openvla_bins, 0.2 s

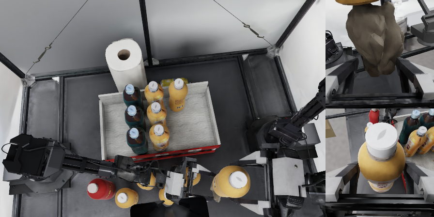R 157 159 540, -76 15 64, 8 -94 32, 65. L 156 238 756, 99 16 5, -15 96 -22, 58. Camera 1062, -2 -34 -94

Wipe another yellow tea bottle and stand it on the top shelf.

128 128 128 128 128 128 90 128 129 129 128 128 128 61
